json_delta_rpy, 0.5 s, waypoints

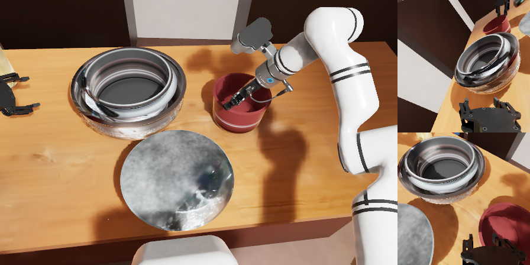R 527 -134 165, 33 33 -88, 74 -67 2, 47. L 526 377 189, 70 -55 -46, -69 -34 -64, 62. Camera 17 18 686, 61 -8 -79, -5 -100 6

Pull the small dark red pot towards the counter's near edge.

{"right": {"position": {"x": 3.5, "y": 4.1, "z": -21.6}, "rotation": {"roll": -0.1, "pitch": 0.0, "yaw": 0.0}, "grip": 0.70}, "left": {"position": {"x": 7.0, "y": -6.6, "z": -17.9}, "rotation": {"roll": -0.1, "pitch": -0.1, "yaw": -0.1}}}
